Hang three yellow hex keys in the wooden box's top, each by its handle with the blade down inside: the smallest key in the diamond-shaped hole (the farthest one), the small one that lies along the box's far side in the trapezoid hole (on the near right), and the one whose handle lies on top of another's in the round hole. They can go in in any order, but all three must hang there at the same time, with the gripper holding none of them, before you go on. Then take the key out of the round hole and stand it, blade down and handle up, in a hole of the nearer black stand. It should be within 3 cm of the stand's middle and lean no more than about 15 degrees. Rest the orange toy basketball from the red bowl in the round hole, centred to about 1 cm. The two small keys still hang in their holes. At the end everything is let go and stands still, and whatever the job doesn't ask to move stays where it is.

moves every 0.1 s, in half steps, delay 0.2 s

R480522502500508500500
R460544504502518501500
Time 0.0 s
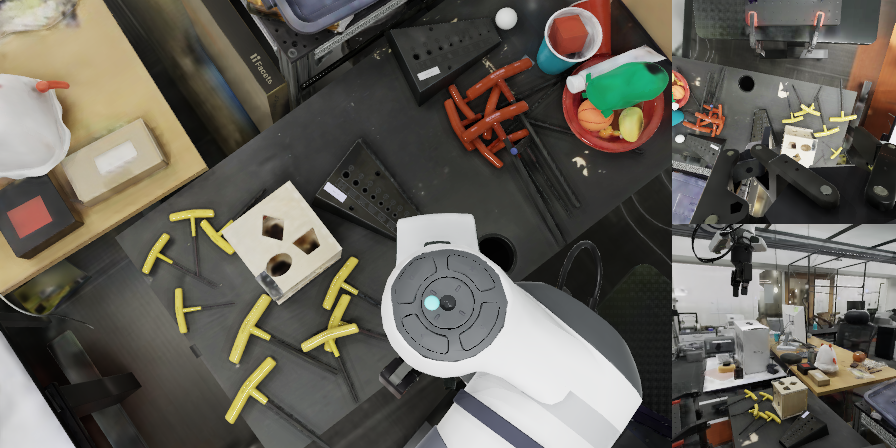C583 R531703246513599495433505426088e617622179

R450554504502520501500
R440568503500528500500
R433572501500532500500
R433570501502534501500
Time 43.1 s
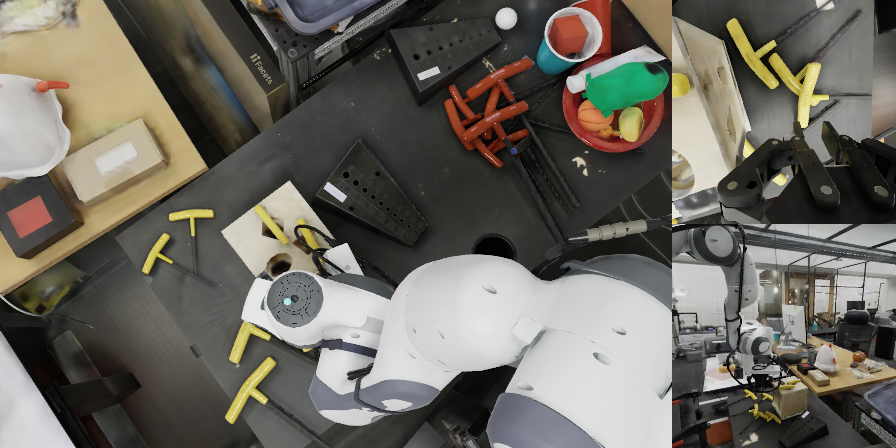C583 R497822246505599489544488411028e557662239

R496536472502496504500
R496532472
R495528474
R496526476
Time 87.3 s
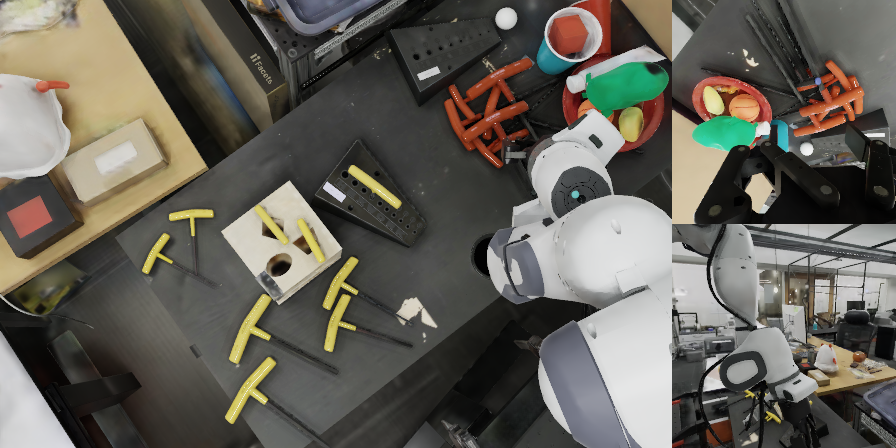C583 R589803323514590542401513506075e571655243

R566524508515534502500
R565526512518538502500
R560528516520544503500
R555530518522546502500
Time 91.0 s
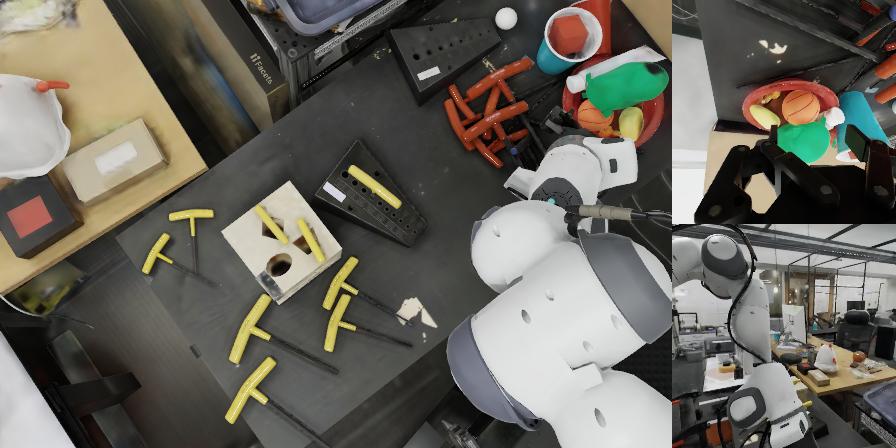C583 R611815332540576550422501562075e556682248

R497502498
R497502498
R497502498
R497502498
R497502498
R497502498
R497500498
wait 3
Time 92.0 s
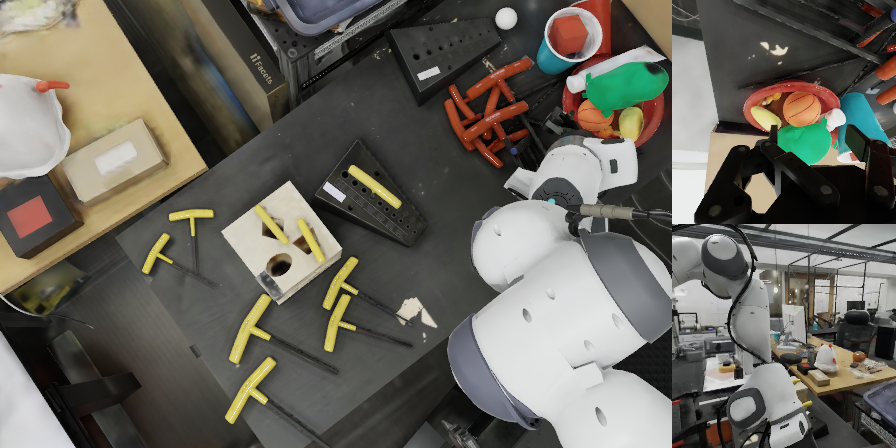C583 R611815332540577550422501562075e556683249

R506514509
R513530517
R520550532
R527562540
R524558541
R521554539
R516548536
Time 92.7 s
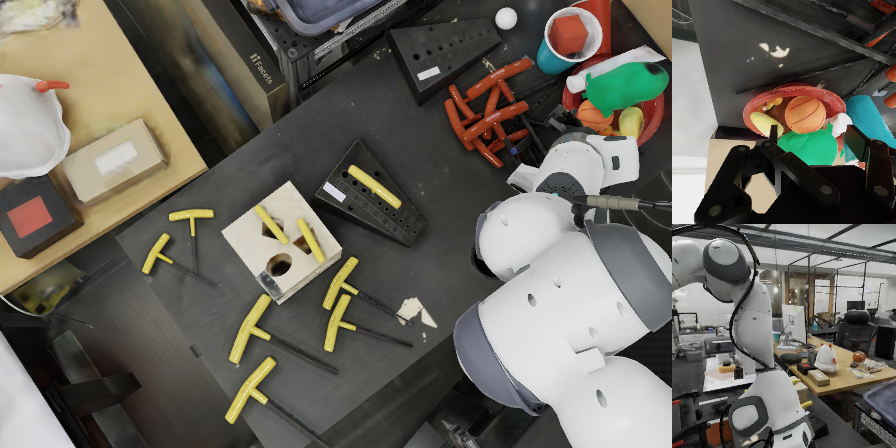C583 R614820334540577549423500563075e559687251

R510542532
R506534525
R503530521
R503526518
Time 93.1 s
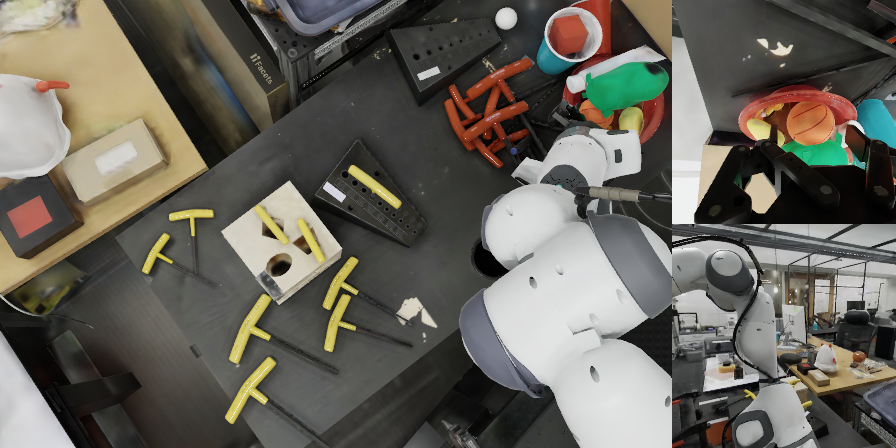C583 R617826338541577549422501563075e561693255

R503526518
R502522515
R502522515
R502522515
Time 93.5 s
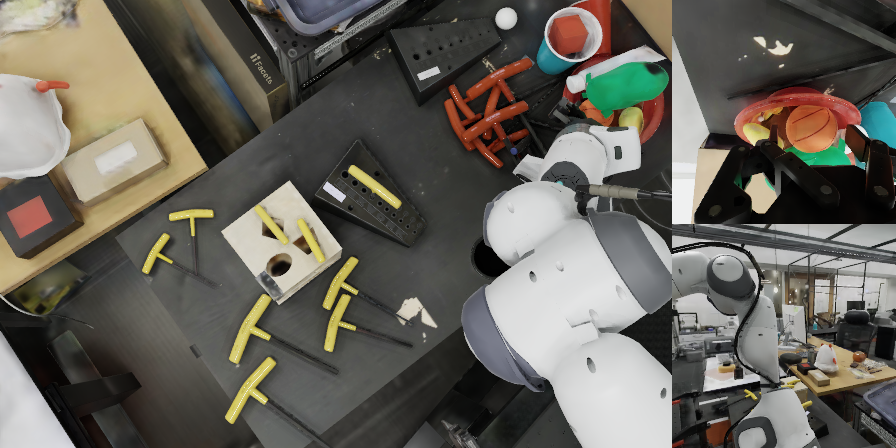C583 R618829340541577549422501563075e562696256

R503520514
R501518510
R499514509
R497512505
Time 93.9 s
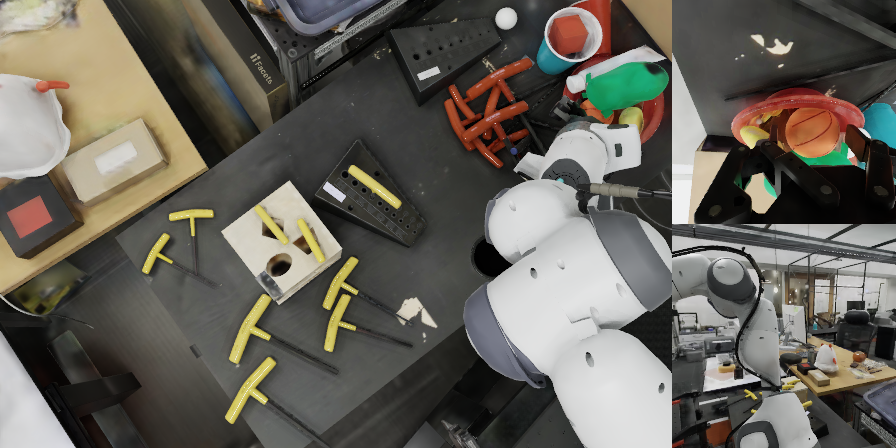C583 R619830341541577550422501563075e563698256

R497510505
R497508505
R497508505
R497508505
R497508505
R498506503
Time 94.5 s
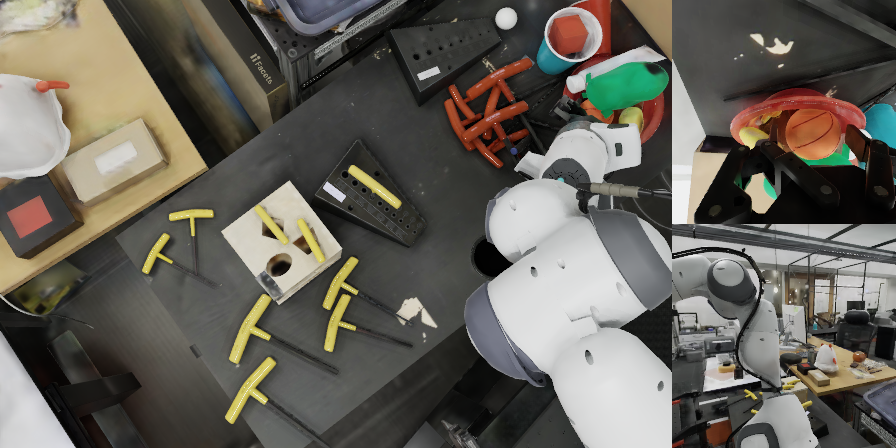C583 R619831342541577550422501563075e563699257

R501504503
hold
hold
hold
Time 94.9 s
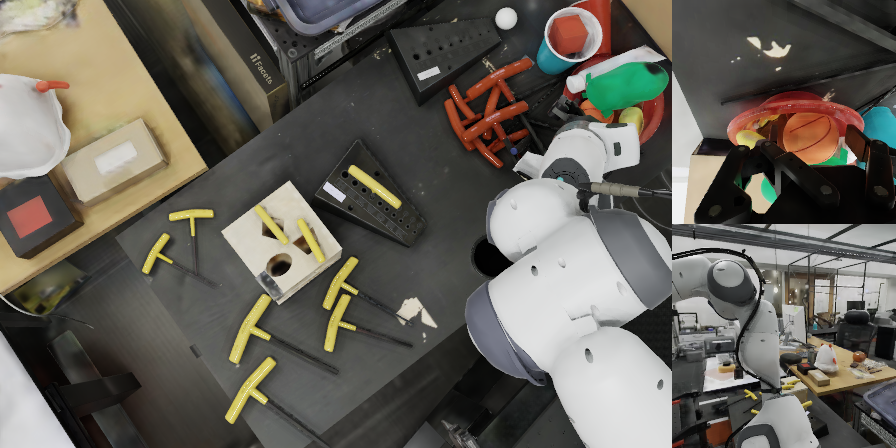C583 R619832342540577550422500562075e564699257

hold
R502498501501500498460
R502498501501500498460
R502498501501500498460
R502498501501500498460
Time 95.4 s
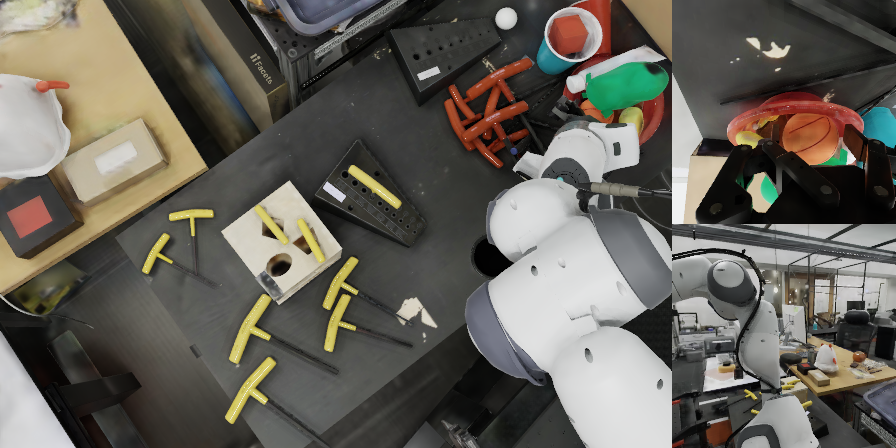C583 R618832342540577550422500562067e564700257

R502498501501500498460
R502498501501500498460
R496468483498500496460
R491438466497500493490
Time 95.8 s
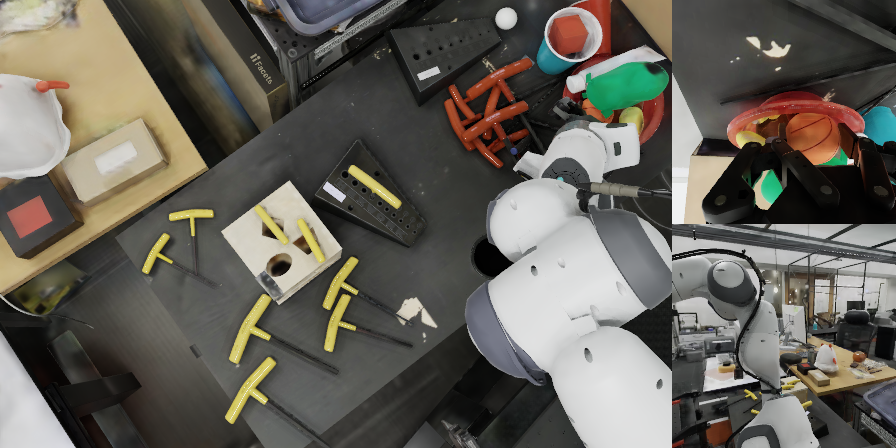C583 R619832342540577550422500562059e563700257

R476408447496500495490
R463386430
R441376416492502505490
R427376405489502507490
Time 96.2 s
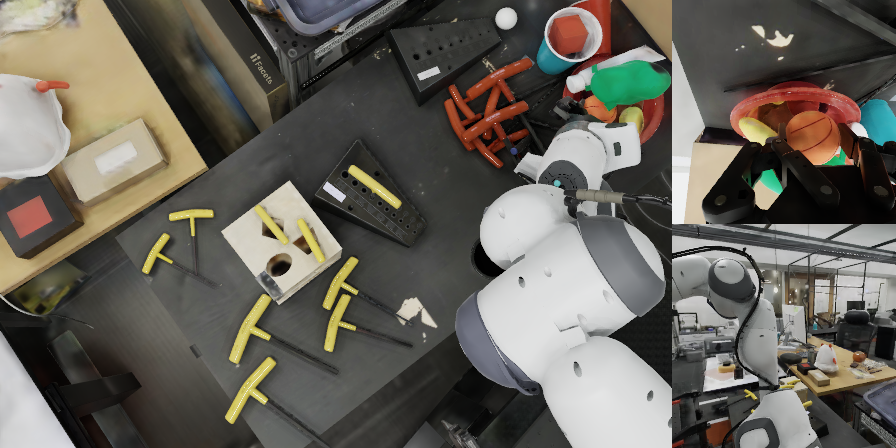C583 R618826341542575551421503561059e559696254

R417400406485502509490e466354418
R413424408484502511490
R412444415484500511490
R416458419484498511490
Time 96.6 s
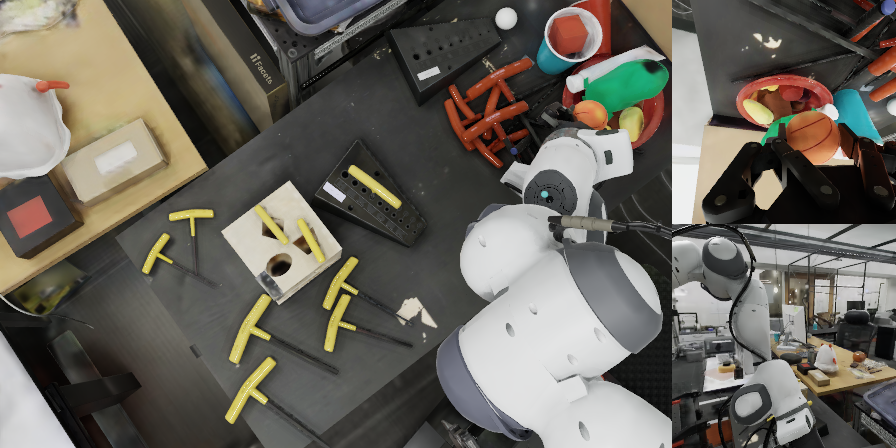C583 R607812334540577550420503560059e552682244

R419462426485498509490
R420464432485498509490
R418464435486498510490
R416464434486498510490
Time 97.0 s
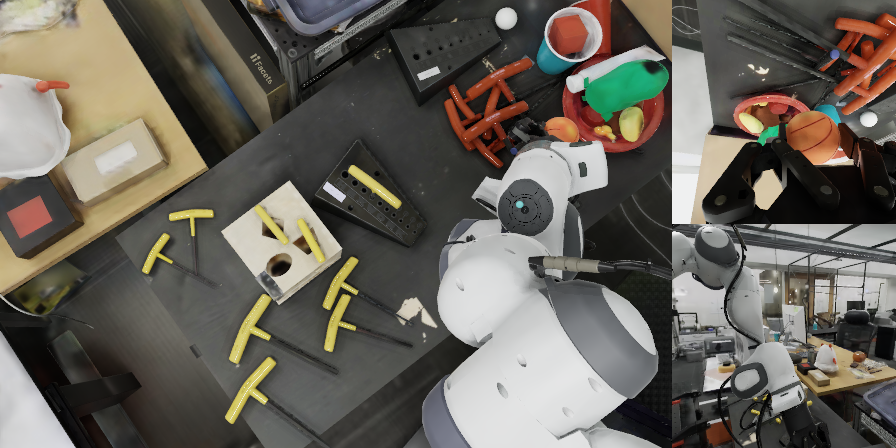C583 R594807325537581546420503559059e547672234

R416464434488498511490
R416466434488500511490
R415468433488500511490
R415470436485500512490
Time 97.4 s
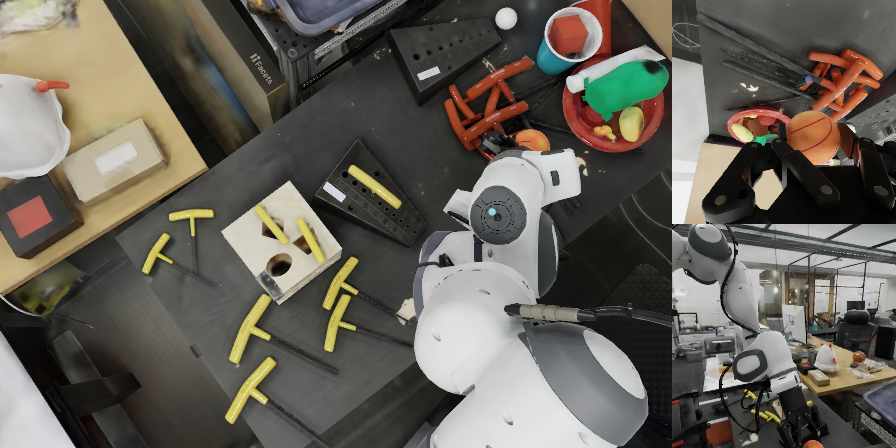C583 R580804319533584542418503557059e543667224

R443476448489500510490
R443474448489500510490
R441474447489500510490
R430472442486500510490
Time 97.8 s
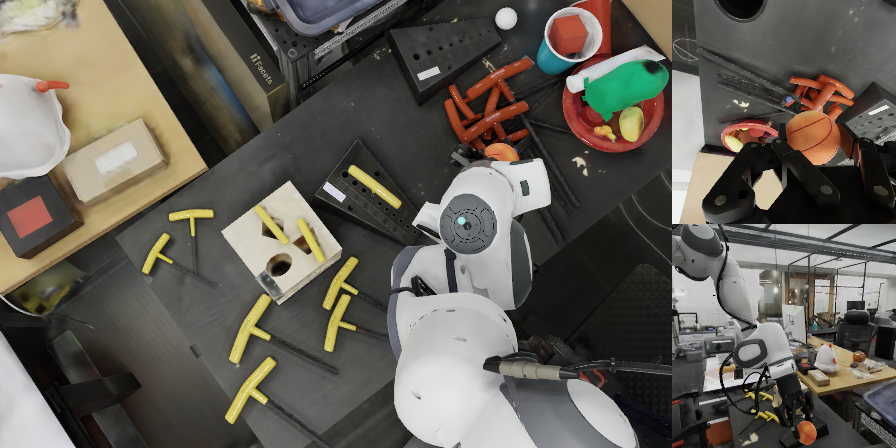C583 R568801313530587539417503556059e541663214

R443476448489500510490
R437476447489498510490
R435478445486498510490
R425476442486498510490
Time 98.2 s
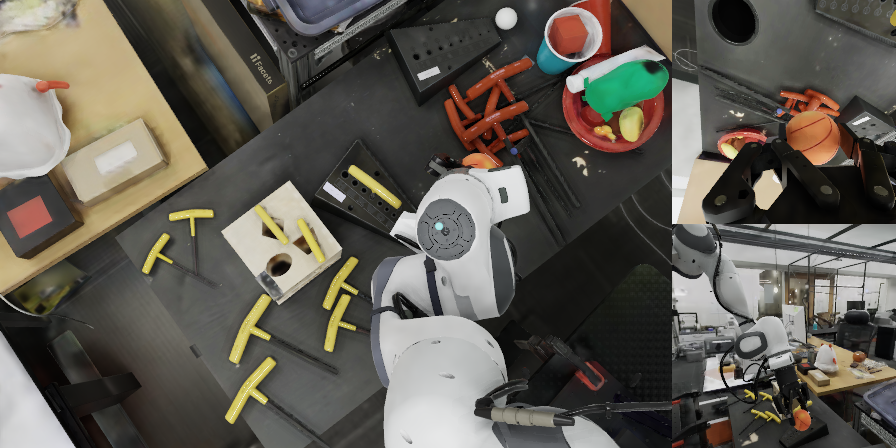C583 R558799308527589536417503555059e540661207

R440478453488498509490
R432480453486498510490
R428482453486498510490
R419480452485498512490
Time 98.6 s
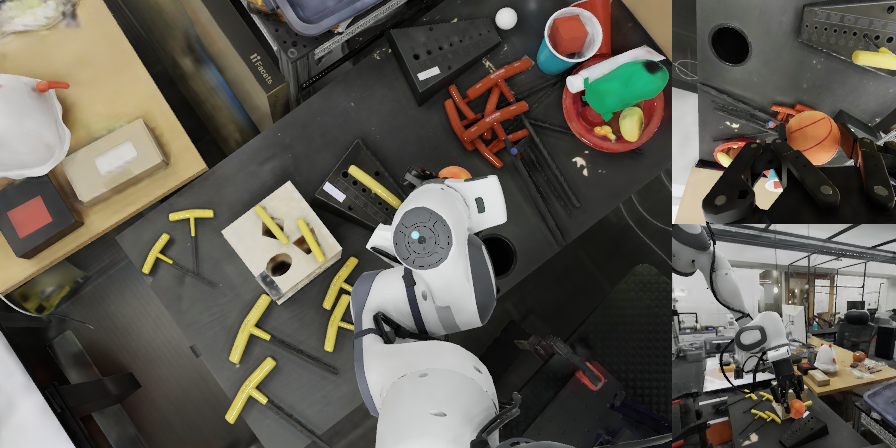C583 R549797302525591533416503554059e540658200

R435482460488498509490
R432482458486498510490
R429484456485498509490e525466494
R419484452484496511490
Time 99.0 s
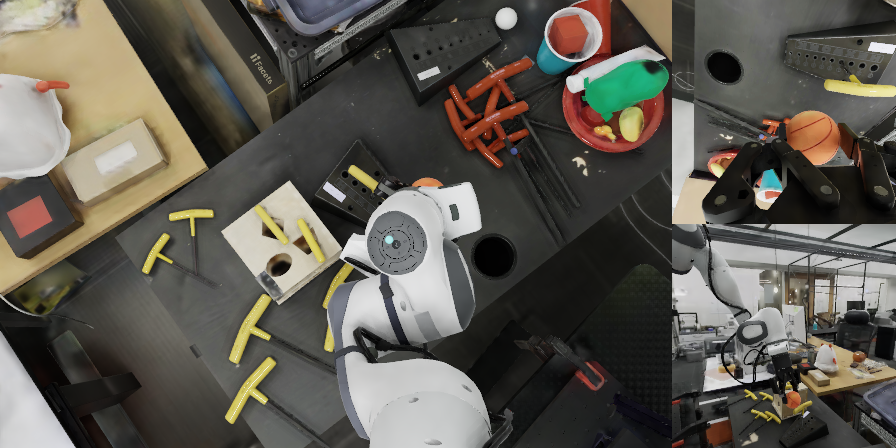C583 R538795297521593529415503553059e541656196

R434484462486496510490
R429486458486496510490
R422488454484496511490
R410490449483496513490
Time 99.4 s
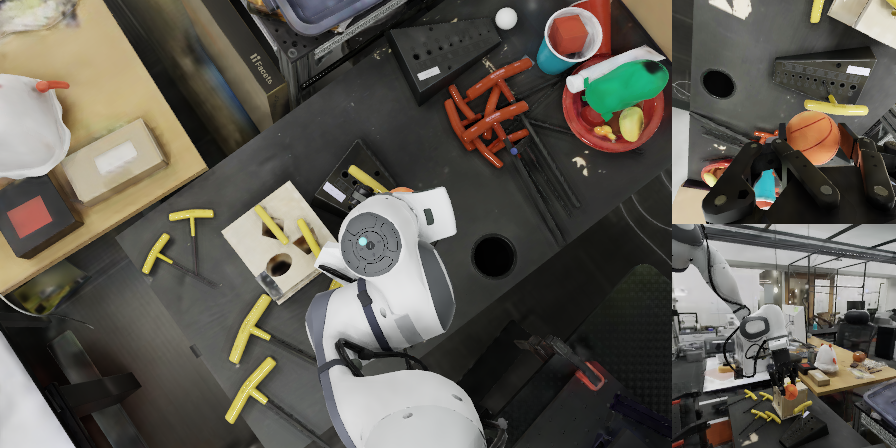C583 R528794293518595525415503552059e542655194

R426492456485498509490
R424492455484498511490
R421494456484496511490
R410494451483496513490
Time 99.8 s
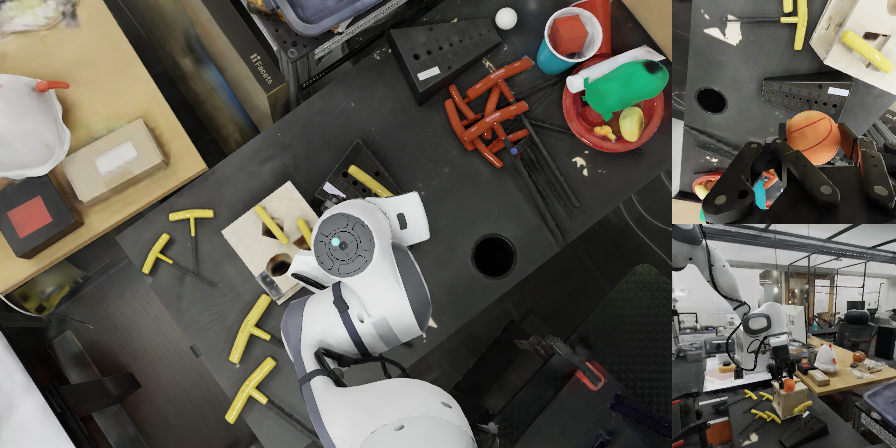C583 R518793288515597521414503551059e542654193

R428494460485496512490
R424494460484498511490
R419494459483498513490
R407494456480498513490
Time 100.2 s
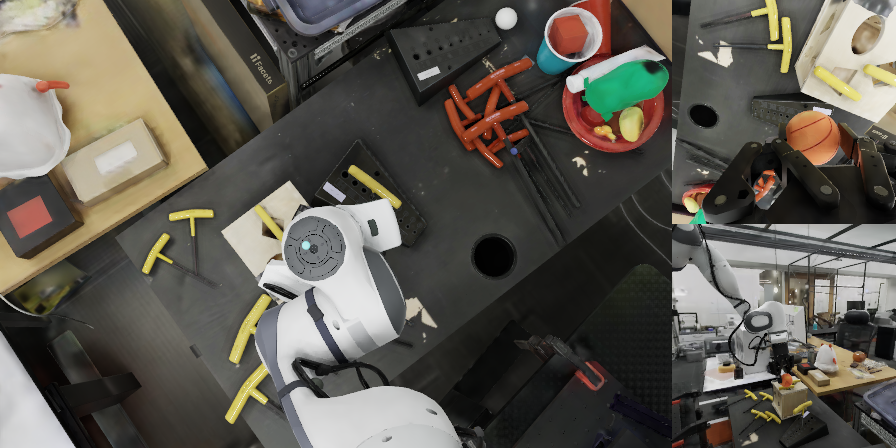C583 R507793283512598516413503548059e542654193

R425494465484498511490
R427496466484498511490
R431498467484498511490
R431500467485498512490
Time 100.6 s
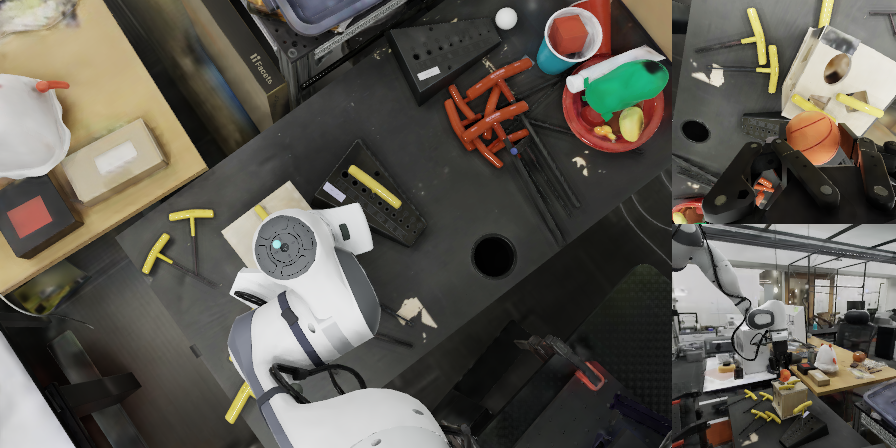C583 R496793278509599511412503547059e541655194

R435502472485498512490
R445502475486500510490
R459504482489500507490
R469512485491500506490
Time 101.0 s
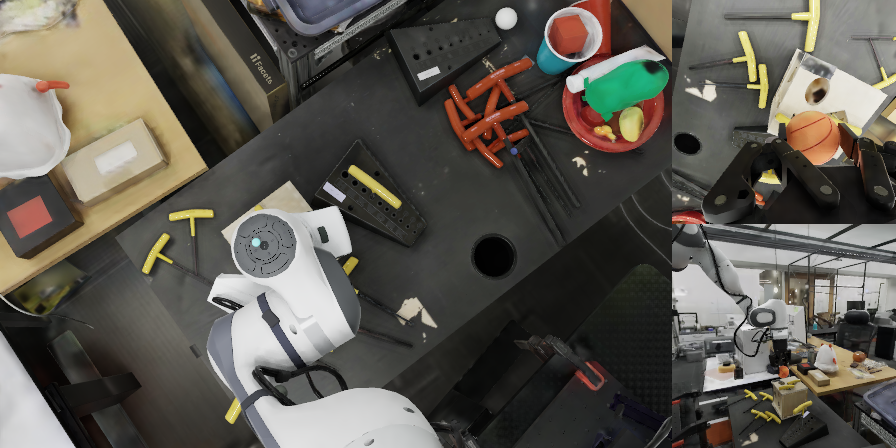C583 R488792275505600506411502545059e541655195

R474518489491500506490
R477522488491500506490
R479524489491500506490
R478522491491498506490
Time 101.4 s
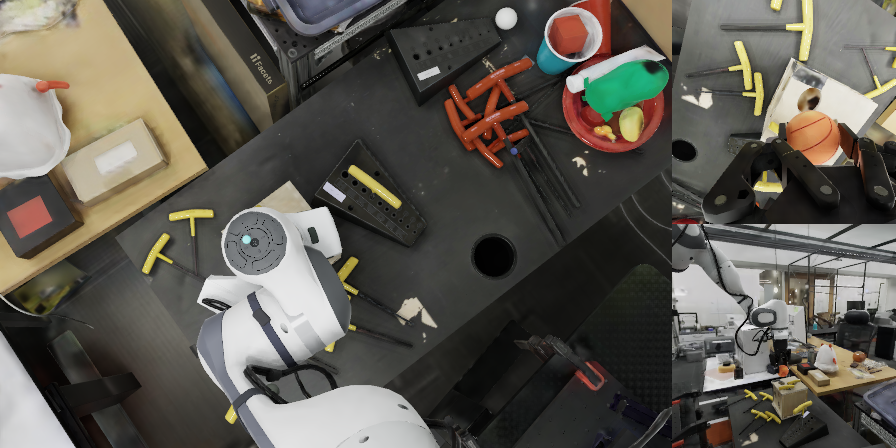C583 R485793273504600504411502545059e541656196

R478522491491498506490
R478518491491498506490
R480512490493498507490
R484508492493496507490
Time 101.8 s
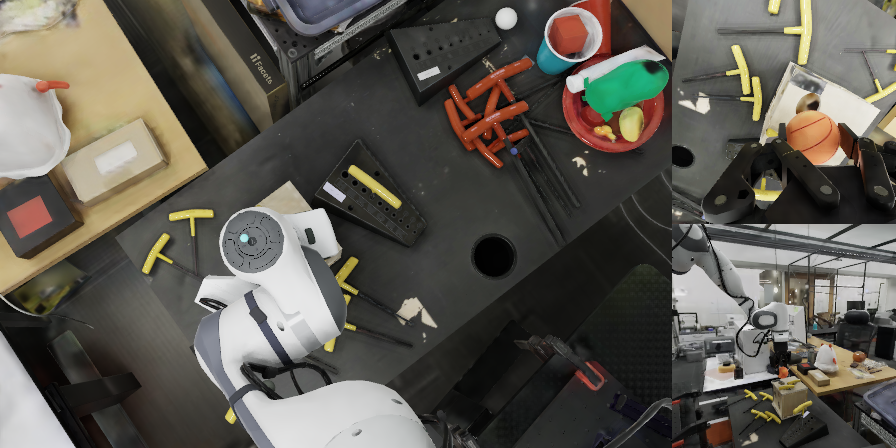C583 R484796273504600503411502546059e539658197

R486504492493496507490
R486502492494496506490
R486500492494498506490
R486500492494498506490e507494519
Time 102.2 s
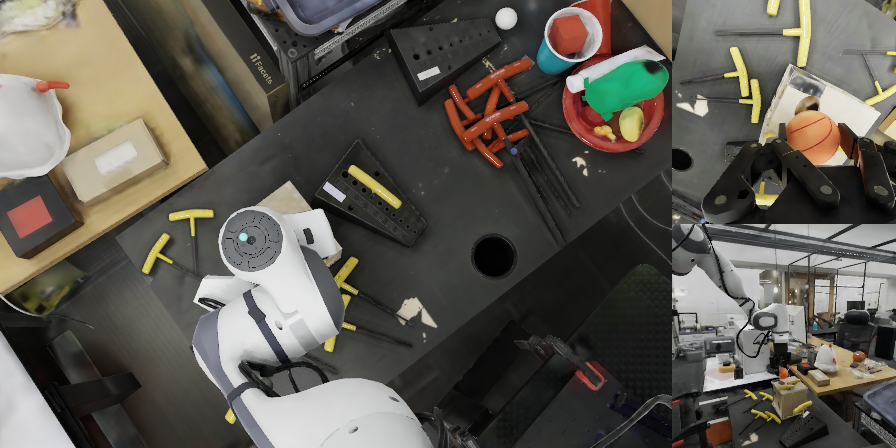C583 R483797273503600502411502546059e539659198

R488502493494498506490
R488502493494498506490
R490498494494496506490
R490496494497496505490
R490496494497496505490
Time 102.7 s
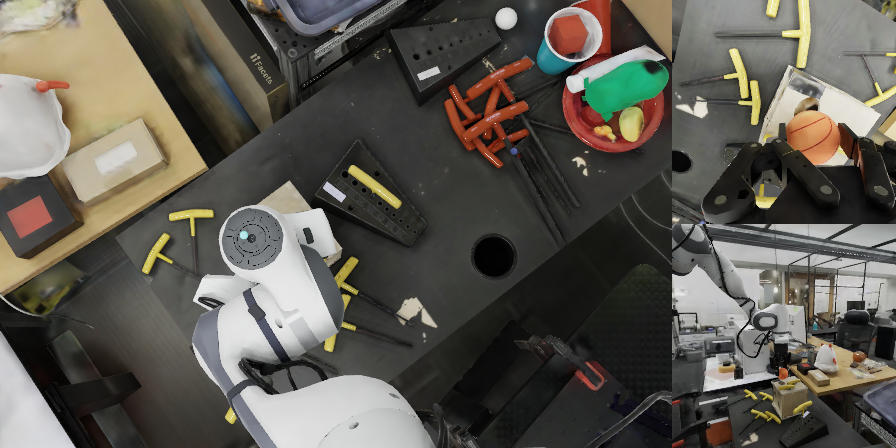C583 R483798273503600501411502546059e539659199

R490496494497496505490
R490496494497496505490
R490496494497496505490
R488510493497496505490
R490522494497496505490
R492528497
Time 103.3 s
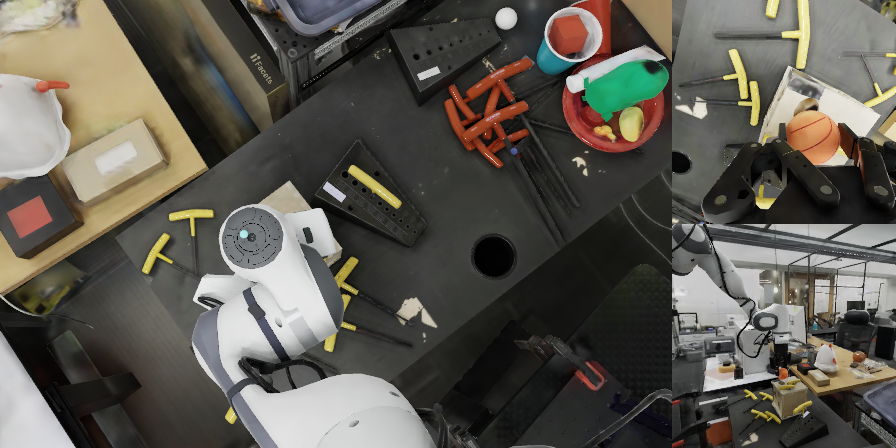C583 R482798272503600501411502546059e539659199

R494530501
R493530503
R491528504
R491526504
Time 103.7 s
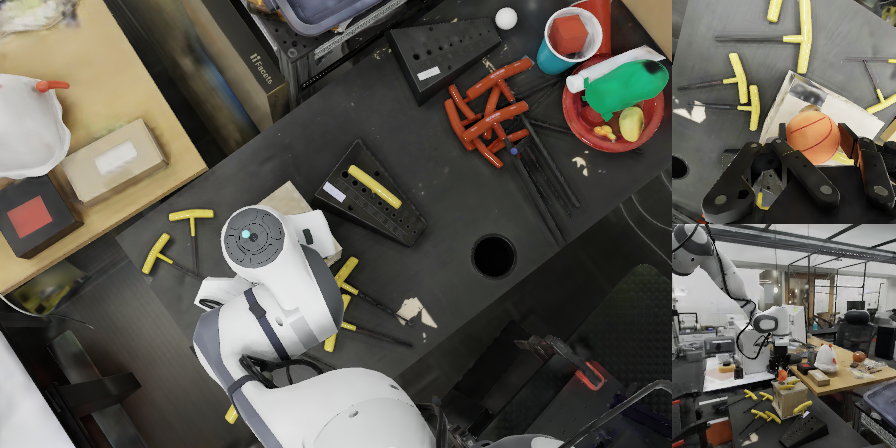C583 R482801271502600499411502545059e539660201

R491524504
R491524504
R492522505
R492518505
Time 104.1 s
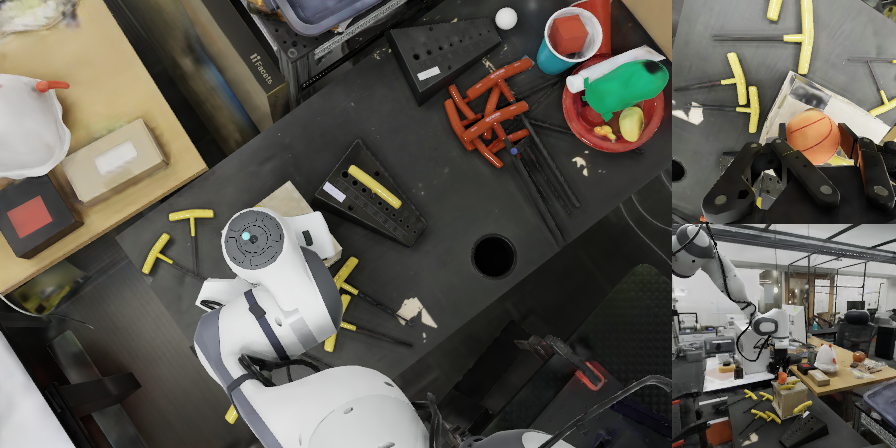C583 R482804271502600499410502544059e538662201

R492512505
R492508505
R491506504
R493506503
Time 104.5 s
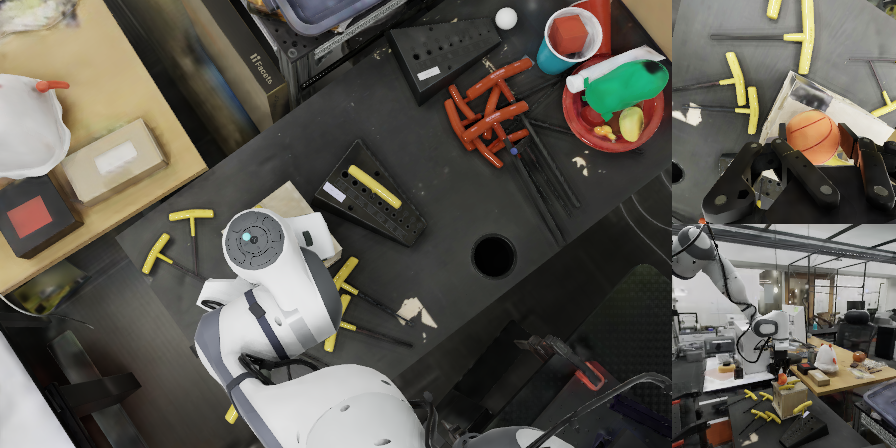C583 R482805271502600499410502544059e537663202

R496506502
R499504502
R499504502
hold
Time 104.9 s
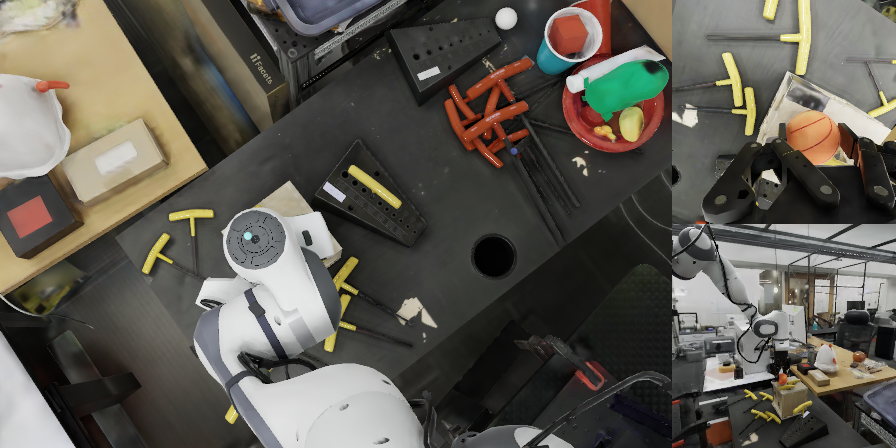C583 R481806271501600499410501544059e537664202

hold
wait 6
R500504500500500500519
R500504500500500500519
R500504500500500500519
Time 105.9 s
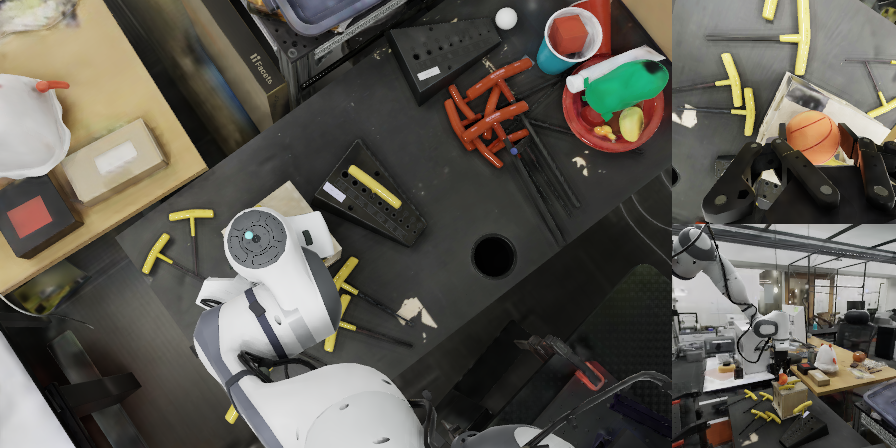C583 R481806272500600499410501544059e537664202

R501502498501500498512
R512460491500502496500
R523418486500502493500
R522374480500502493500
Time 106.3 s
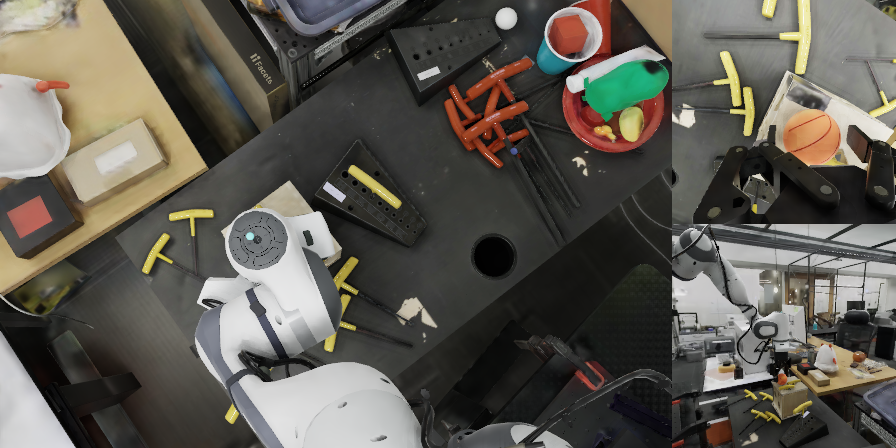C583 R481807272500600500410500544078e537664202

R525338468497502493500
R526366462494504494500
R522370438493504496500
R520376418493506496500
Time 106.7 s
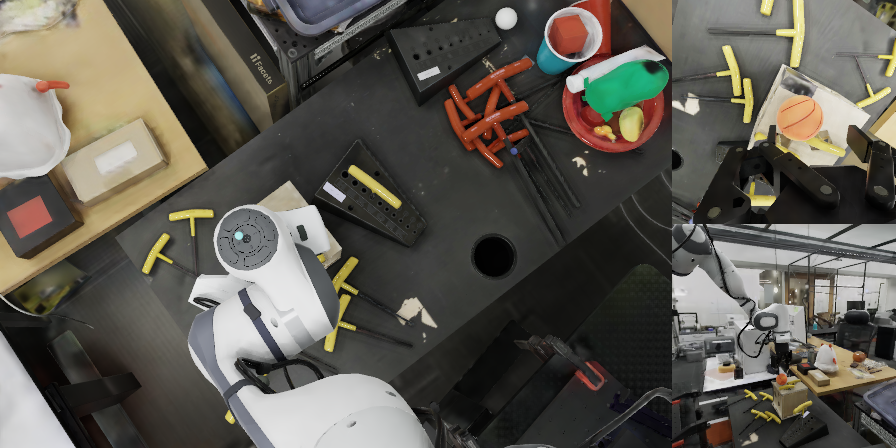C583 R480794273501600503410500543078e540658198

R510378405495504497500
R499378396493504500500
R508410415493504500500
R523444444492504497500
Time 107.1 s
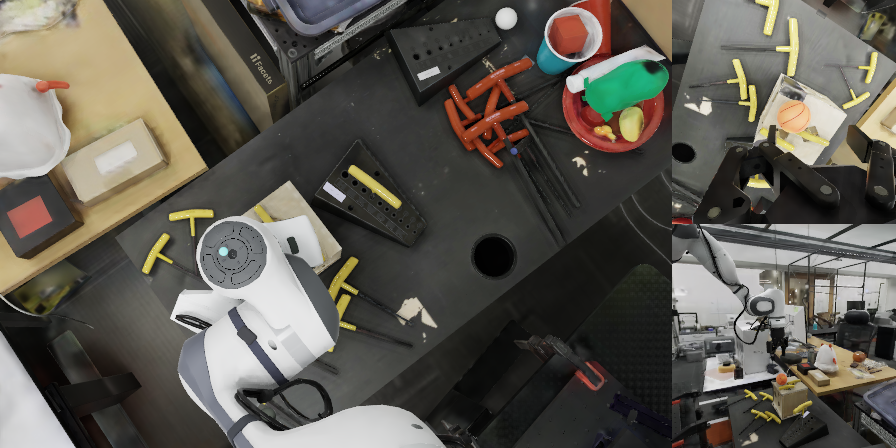C583 R476778266500600503410499543078e546648193

R538470469494506494500
R544484482495506492500
R540488485495506492500
R532486482495504492500
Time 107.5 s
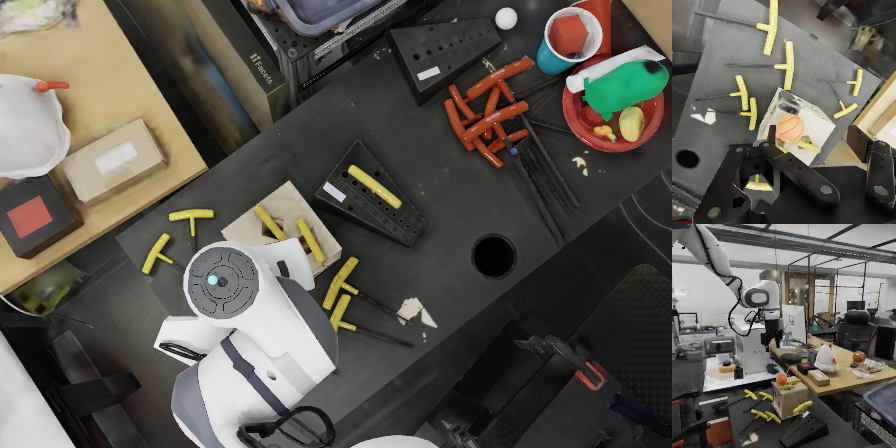C583 R474770259497600502410497543078e552643190

R529484480495504492500
R528484482495504492500
R528484482495504492500e526478504
R528484482497504493500e526478504
R526482481496504495500
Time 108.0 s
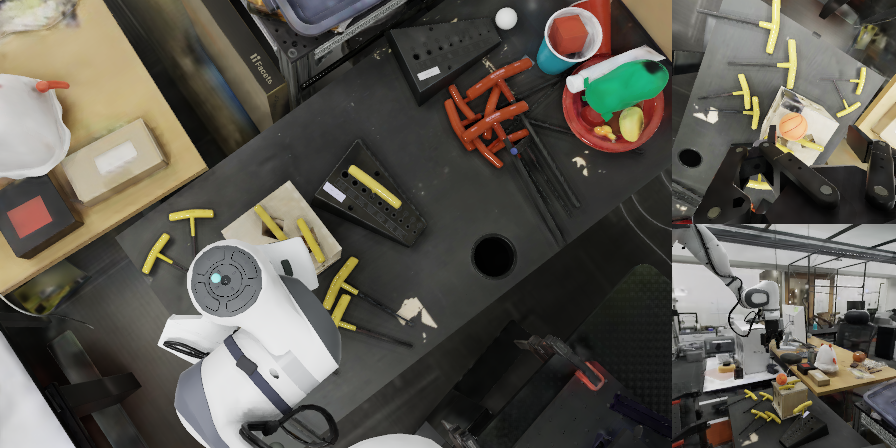C583 R475771260498600502410498543078e552643190

R524482480493504496500
R524484480493504496500
R524484480493504496500
R524484480493504496500
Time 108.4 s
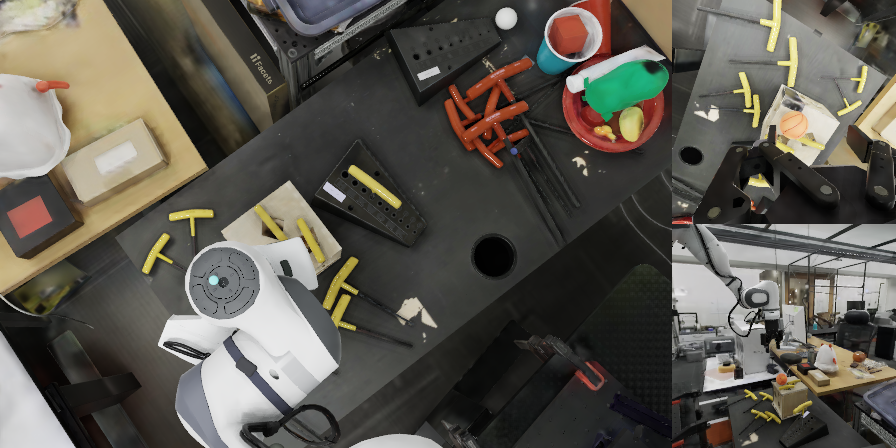C583 R475771260499600502410498543078e552643190

R524484480493504496500
R523484479493504496500
R522484480495504497500
R514488485
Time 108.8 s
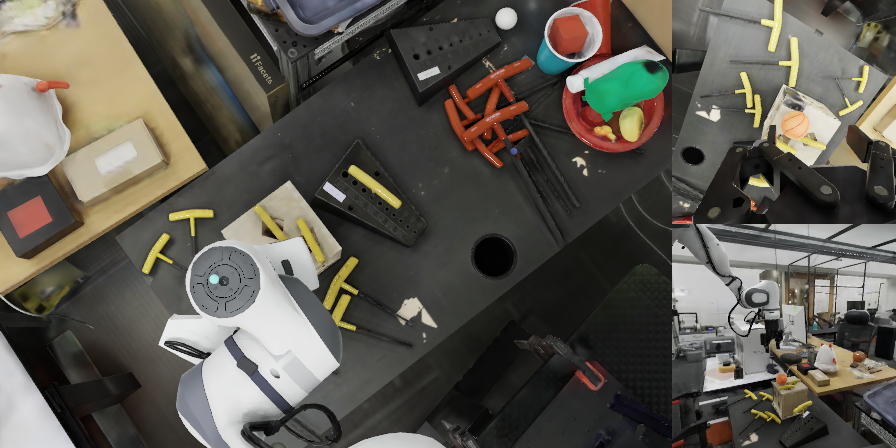C583 R476770260500600502410499543078e552642190

R512492489
R511496490
R510498492
R510498492
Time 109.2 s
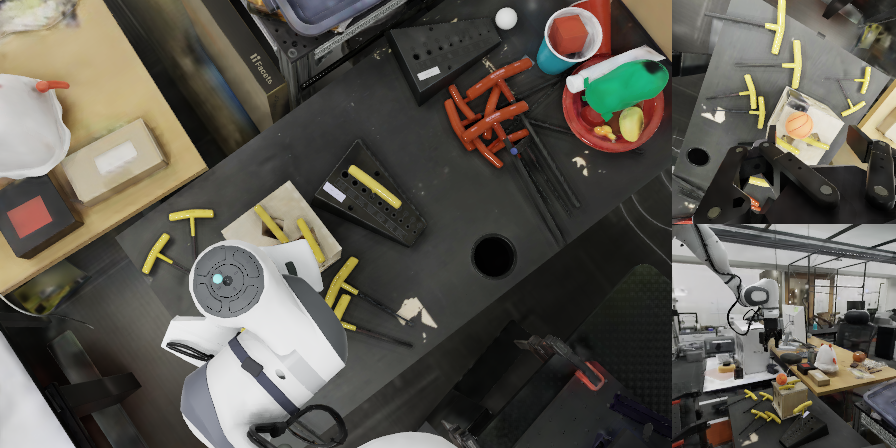C583 R477769258500600500410499544078e554641191

R507498493
R507496493
R506496494
R506496494
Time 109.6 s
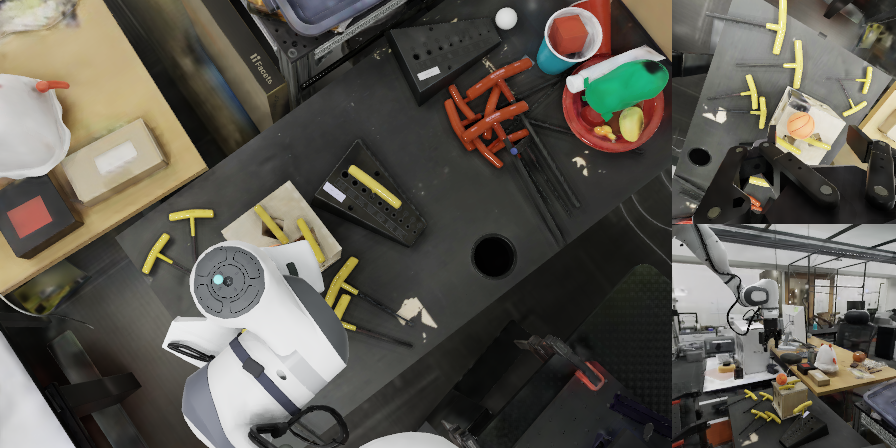C583 R478769258500600500410500544078e554641191

R506496494
R506498494
R503498495
R502498497
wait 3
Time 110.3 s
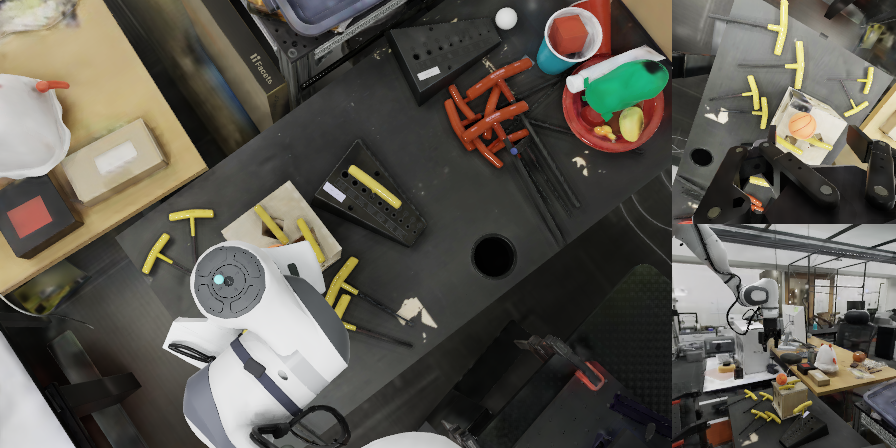C583 R478769258500600500411500545078e555640191

hold
hold
hold
hold
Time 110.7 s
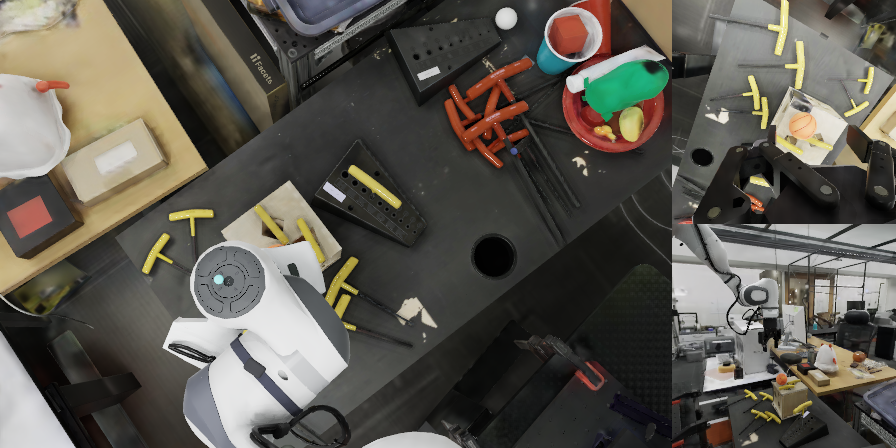C583 R478769258501600500411501545078e555640191

hold
hold
hold
hold
